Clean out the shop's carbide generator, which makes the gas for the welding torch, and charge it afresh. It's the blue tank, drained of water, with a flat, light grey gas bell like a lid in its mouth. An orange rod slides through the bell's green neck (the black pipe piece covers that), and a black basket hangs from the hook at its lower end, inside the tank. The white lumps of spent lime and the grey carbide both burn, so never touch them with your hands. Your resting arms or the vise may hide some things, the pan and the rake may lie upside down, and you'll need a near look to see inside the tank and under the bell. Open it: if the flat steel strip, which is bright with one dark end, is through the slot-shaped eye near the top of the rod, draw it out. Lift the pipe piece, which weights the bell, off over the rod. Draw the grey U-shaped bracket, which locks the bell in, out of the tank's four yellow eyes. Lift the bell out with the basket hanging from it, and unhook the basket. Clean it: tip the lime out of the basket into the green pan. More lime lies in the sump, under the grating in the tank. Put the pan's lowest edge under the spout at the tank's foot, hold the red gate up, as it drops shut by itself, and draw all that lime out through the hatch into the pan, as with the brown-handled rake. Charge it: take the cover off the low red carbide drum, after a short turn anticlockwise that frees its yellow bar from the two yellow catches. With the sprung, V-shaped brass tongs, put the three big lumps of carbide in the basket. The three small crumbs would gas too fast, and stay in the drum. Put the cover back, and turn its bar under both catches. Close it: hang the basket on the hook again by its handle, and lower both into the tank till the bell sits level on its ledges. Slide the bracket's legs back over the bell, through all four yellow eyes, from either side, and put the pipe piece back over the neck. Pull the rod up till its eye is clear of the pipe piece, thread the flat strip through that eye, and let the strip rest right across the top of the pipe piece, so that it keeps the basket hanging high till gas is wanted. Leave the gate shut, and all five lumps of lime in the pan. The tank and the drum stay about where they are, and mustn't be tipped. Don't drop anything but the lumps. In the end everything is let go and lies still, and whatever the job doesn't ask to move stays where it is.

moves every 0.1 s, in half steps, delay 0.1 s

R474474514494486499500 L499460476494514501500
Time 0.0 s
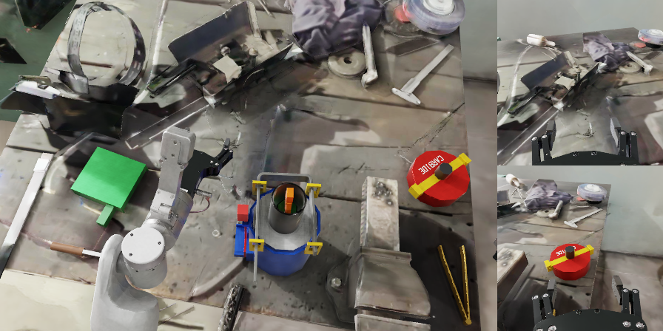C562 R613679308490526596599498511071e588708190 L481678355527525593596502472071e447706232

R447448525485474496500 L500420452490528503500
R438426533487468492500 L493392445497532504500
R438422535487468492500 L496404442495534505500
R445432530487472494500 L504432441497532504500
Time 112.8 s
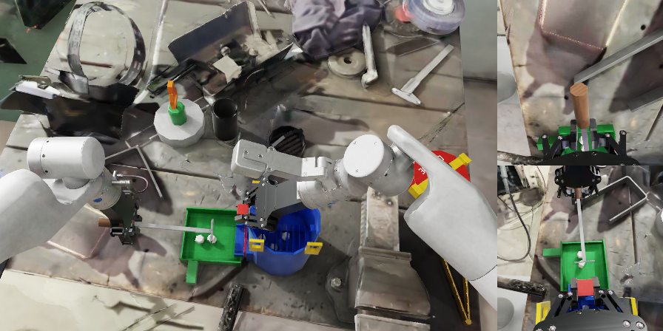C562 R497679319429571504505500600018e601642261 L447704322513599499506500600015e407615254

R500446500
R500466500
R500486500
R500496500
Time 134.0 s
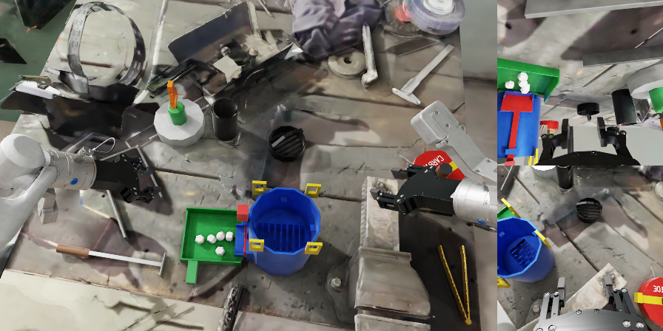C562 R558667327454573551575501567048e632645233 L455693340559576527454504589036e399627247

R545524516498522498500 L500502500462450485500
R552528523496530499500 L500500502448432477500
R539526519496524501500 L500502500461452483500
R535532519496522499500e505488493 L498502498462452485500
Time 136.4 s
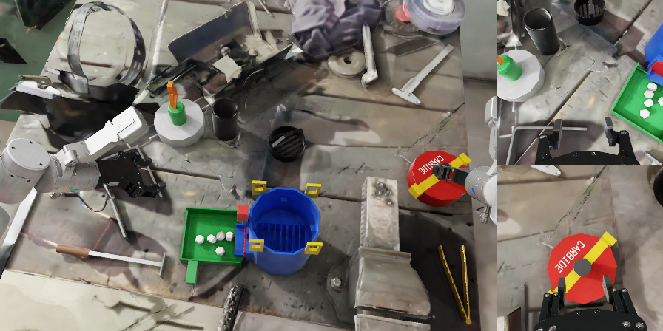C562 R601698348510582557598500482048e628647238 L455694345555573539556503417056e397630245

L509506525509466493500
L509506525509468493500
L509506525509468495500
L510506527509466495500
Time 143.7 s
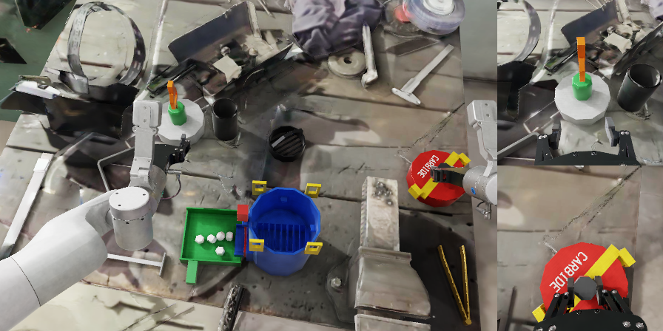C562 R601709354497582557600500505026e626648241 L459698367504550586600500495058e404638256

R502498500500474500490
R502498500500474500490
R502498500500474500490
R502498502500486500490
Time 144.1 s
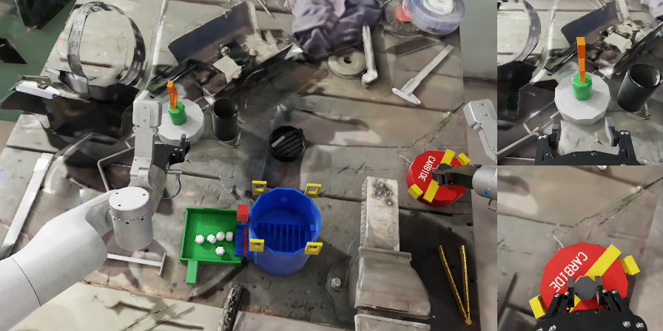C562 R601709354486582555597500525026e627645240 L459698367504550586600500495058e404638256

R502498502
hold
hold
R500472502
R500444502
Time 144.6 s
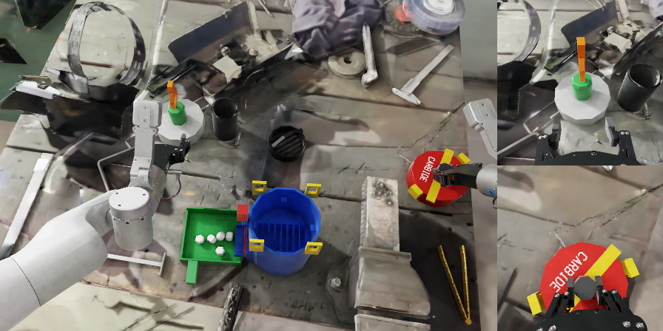C562 R602709354484583554596500528026e626643241 L459698367504550586600500495058e404638256

R472444518
R445464530
R447484523
R447492523
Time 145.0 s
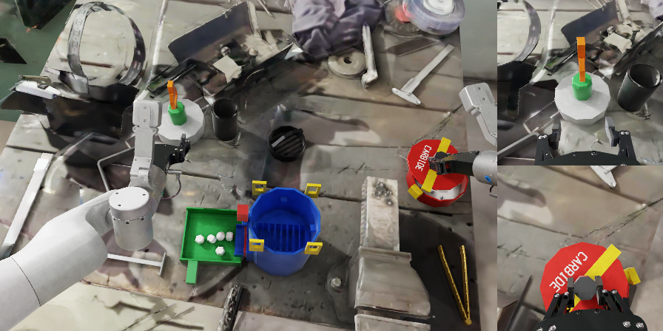C562 R595701357484582554596500528026e624641244 L459698367504550586600500495058e404638256

R445498530
R433500529
R433502529
R434502531
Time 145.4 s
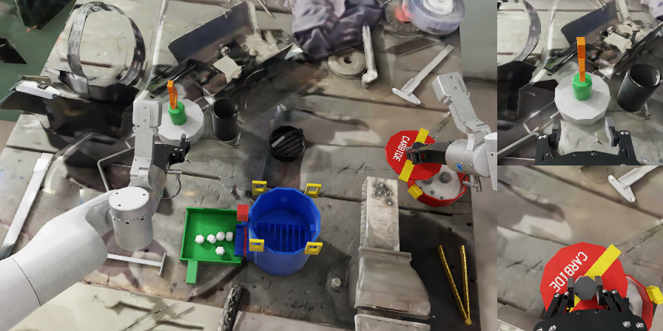C562 R585701362484582555596500528026e617642250 L459698367504550586600500495058e404638256

R433502529
R437516527
R443528526
R450530521
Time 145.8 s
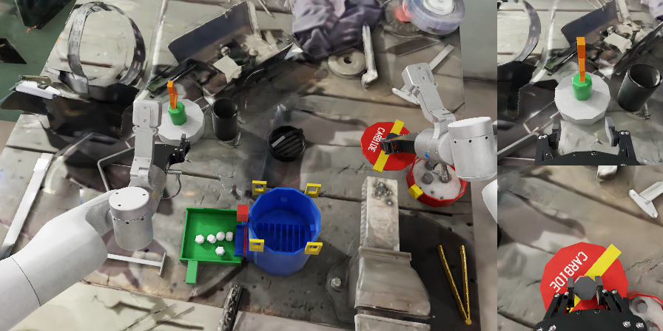C562 R573702368484582555596500528026e609643256 L459698367504550586600500495058e404638256

R471534512
R491538505
R500538500
R500530500
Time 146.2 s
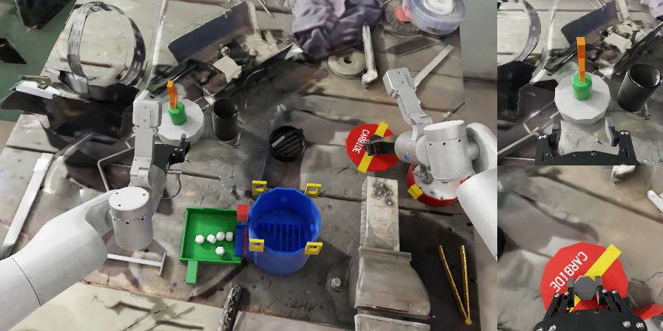C562 R568709370484582555596500528026e604646259 L459698367504550586600500495058e404638256

R498522500
R498520500
R498514500
R500512500e500494500
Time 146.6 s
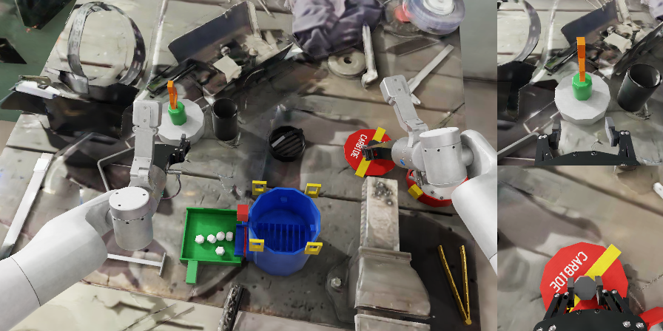C562 R568714370484582554596500528026e603648259 L459698367504550586600500495058e404638256

R500512502e500496500
R503510504
R498510502
R498508500500500502523
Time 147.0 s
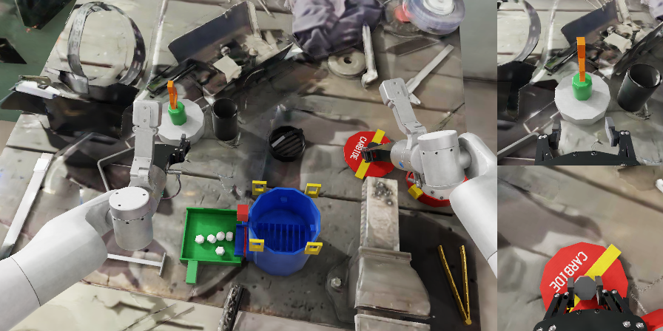C562 R568716370484582555596500528026e603648259 L459698367504550586600500495058e404638256

R500504500500500500523
R500500500502500500520
R500500500502500500506
hold
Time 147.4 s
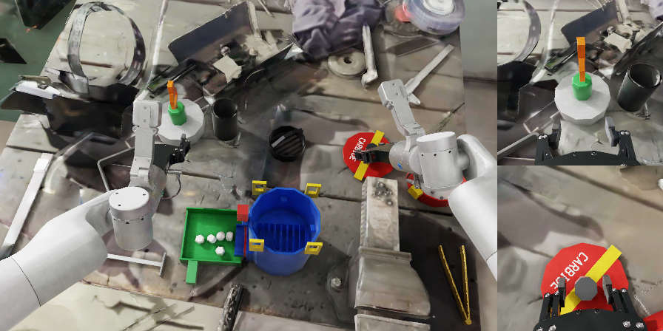C562 R568716370484582555596500528048e603648259 L459698367504550586600500495058e404638256

hold
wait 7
R500456500
R500412500
R523410489506504501496
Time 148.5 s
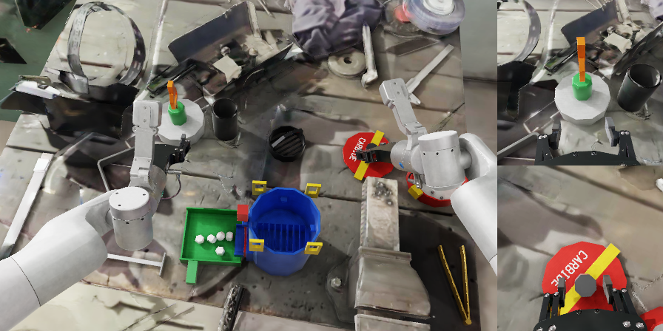C562 R568712370484582554596500528048e605647258 L459698367504550586600500495058e404638256

R545440474512508502500
R554470466510510503500
R555486462510510503500
R557494458512510502500
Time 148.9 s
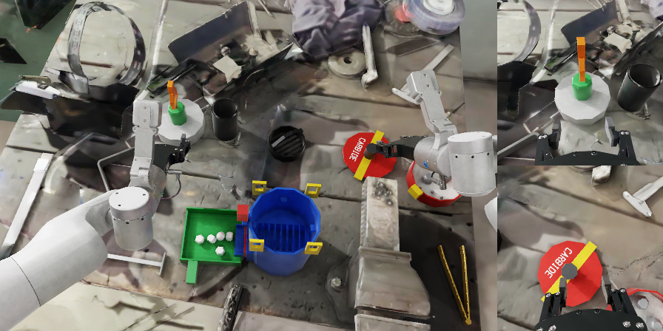C562 R575700365486578562597499523045e616645251 L459698367504550586600500495058e404638256

R567500455512510502500
R562502451513510504500
R561502447513512504500
R559504446512512502500e546522425
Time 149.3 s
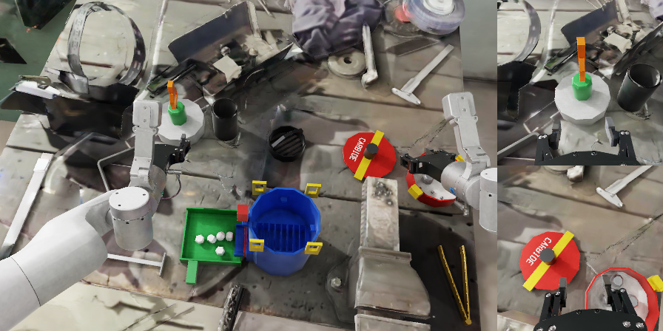C562 R587699357489570570599499516045e628647238 L459698367504550586600500495058e404638256

R551508441512510502500e542522424
R540516434510508503500
R539520430510508501500
R529518430510506501500
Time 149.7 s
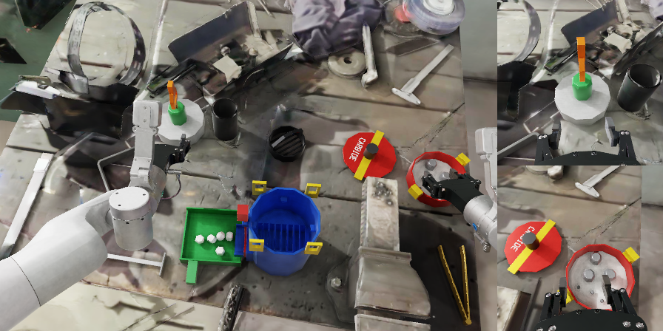C562 R596699345493563578600500509045e636650223 L459698367504550586600500495058e404638256

R520522425508504501500
R514524423508504501500
R514526423508504499500
R510526424508504499500
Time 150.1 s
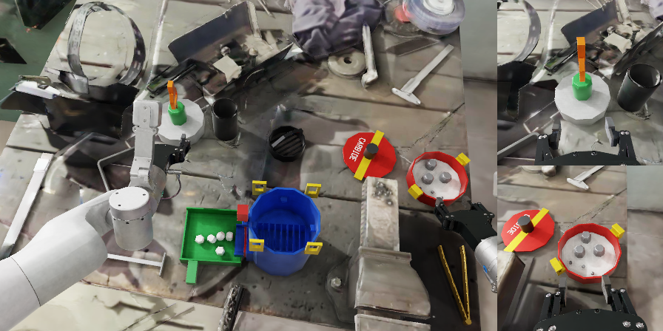C562 R599702332495556583600500506045e641648208 L459698367504550586600500495058e404638256

R508526424506504501500
R508526422506504501500
R510526422508504501500
R508526428506504501500
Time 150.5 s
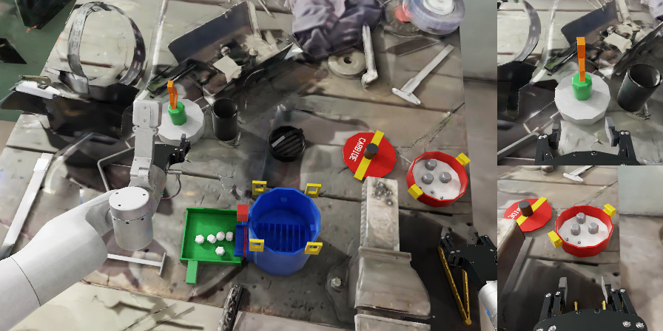C562 R601705317497549587600500503045e643645196 L459698367504550586600500495058e404638256

R507522451
R505516461502502500500
R503512463
R503516463502502500500
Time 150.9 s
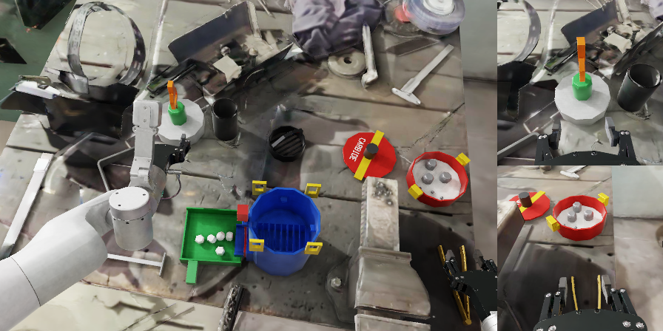C562 R602708308499546589600500501045e643641189 L459698367504550586600500495058e404638256

R504512471
R501512476
R501508480502500500500
R502506484
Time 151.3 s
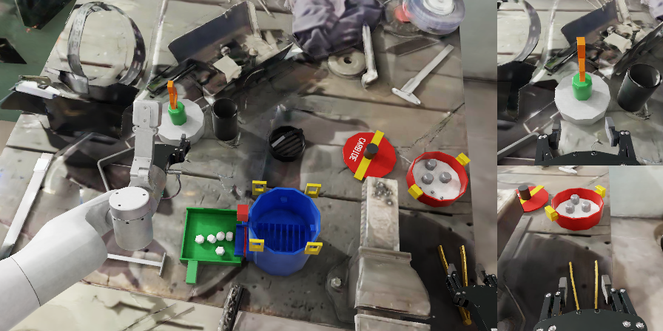C562 R602709303500544590600500501045e642639187 L459698367504550586600500495058e404638256

R502510484
R502506486500502500500
R500506484
R500506488
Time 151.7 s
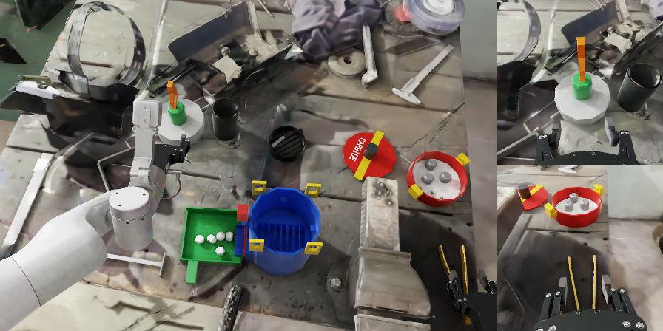C562 R602710300500543590600500500045e642638185 L459698367504550586600500495058e404638256

R501504494
hold
hold
hold
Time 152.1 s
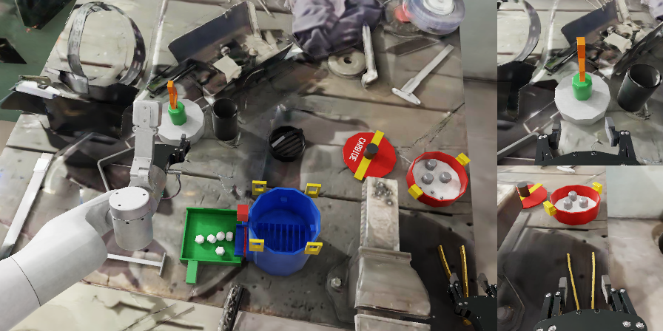C562 R603710299501543590600500499045e642638185 L459698367504550586600500495058e404638256

R499516506502498502500
R499526510
R499530510
R499522508
R499518508498498500500
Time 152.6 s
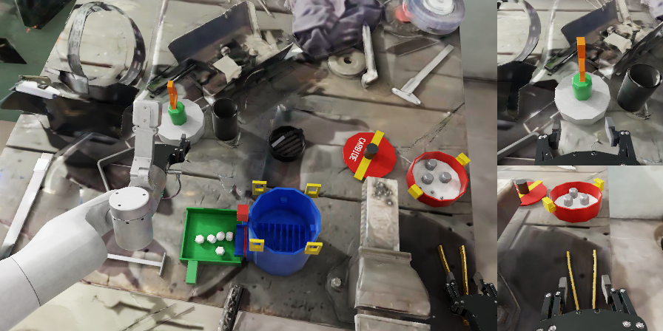C562 R603714300500542591600500500045e642640187 L459698367504550586600500495058e404638256

R501514506
R501514504
R500514502
R498516500
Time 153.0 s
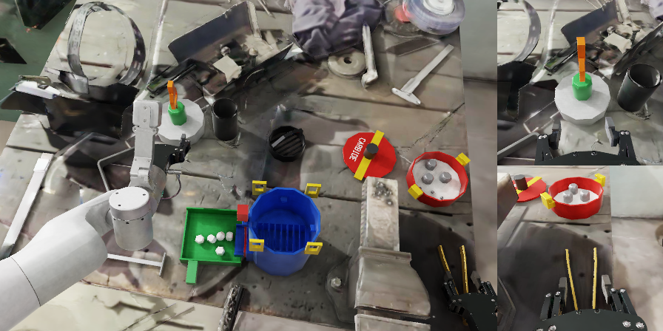C562 R603717301499543590600500501045e643642189 L459698367504550586600500495058e404638256

R498514500
R500508500
hold
R500502500500500500479
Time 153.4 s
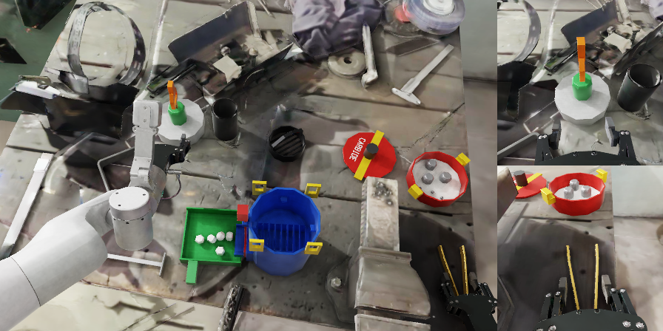C562 R603719301499543590600500501045e643643190 L459698367504550586600500495058e404638256

R500502500500500500479
R502502500500500500486
hold
hold
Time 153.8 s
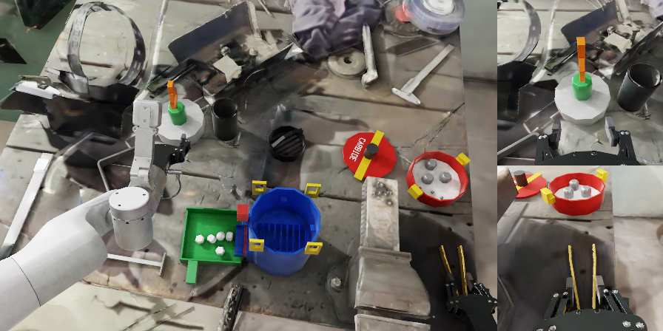C562 R603719301499543590600501501028e643643190 L459698367504550586600500495058e404638256

hold
R500502500500500498506
hold
hold
hold
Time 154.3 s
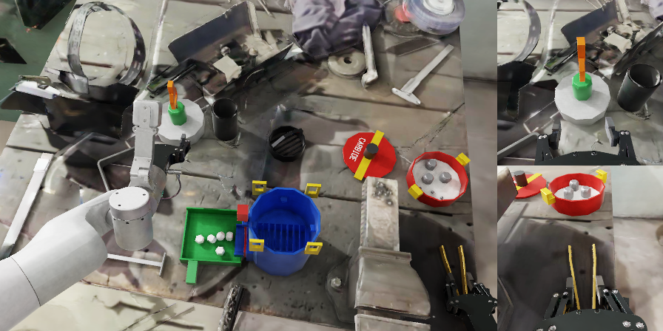C562 R603719301499542591600500501028e643643190 L459698367504550586600500495058e404638256

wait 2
R500460512
R499418522
R502390546498500500500
R506394560494500501500
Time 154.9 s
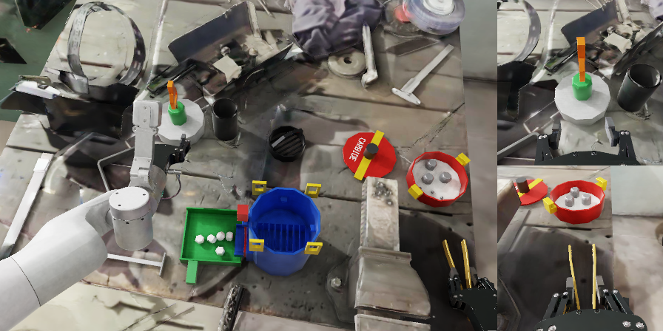C562 R603712304499546589600500501028e643641188 L459698367504550586600500495058e404638256

R506422572488498500500
R506452578480498499500
R503468564484500500500
R503470566486500500500
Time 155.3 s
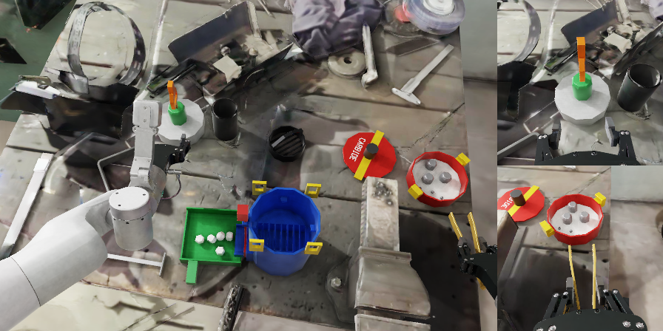C562 R604701315499559581600500501028e643642194 L459698367504550586600500495058e404638256

R507482570476500499500
R504478560484500500500
R500476561486498500500e485526569
R504486556482500500500e480524575
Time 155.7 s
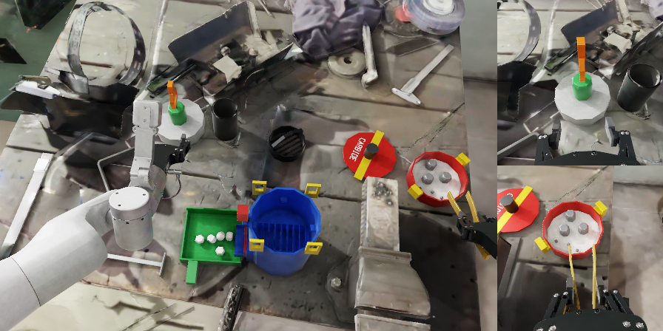C562 R606699326499571571600499502028e641646208 L459698367504550586600500495058e404638256

R498488557484500502500
R497490535490500501500
R500484532494500501500
R502488530492500499500
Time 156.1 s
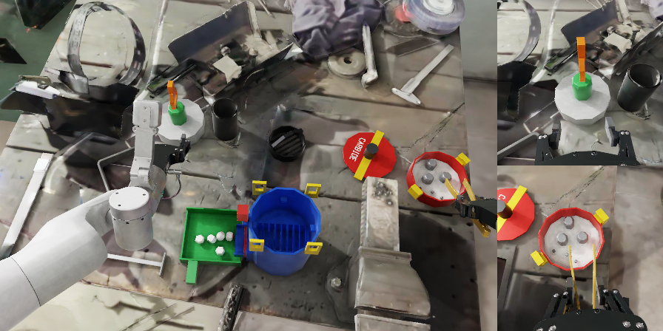C562 R606699334499579562600500502028e638649220 L459698367504550586600500495058e404638256

R500488530492500501500
R499490524494500501500
R501490520494500501500
R500492518
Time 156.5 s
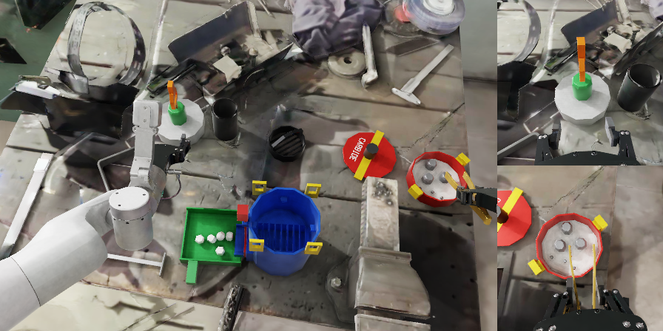C562 R607698338499583556600500502028e635648226 L459698367504550586600500495058e404638256

R501492520496500501500e491478521
R500494516494500501500e491474523
R503484520
R500486514
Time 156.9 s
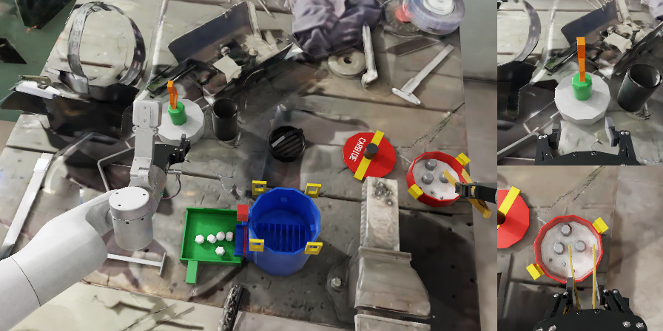C562 R607698341499585553600500502028e633646231 L459698367504550586600500495058e404638256

R499494506
R498496502
R500496502
R500494502
R500494502
R500496502
R500496502
R500496502
R500496502
R500496502
R500496502
R500496502
hold
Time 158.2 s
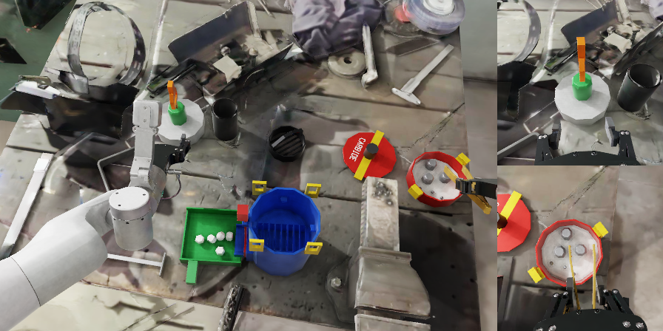C562 R607698342499585553600500502028e633645232 L459698367504550586600500495058e404638256

hold
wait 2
R502516502494494499500
R503530504490488499500
R503532504490486499500
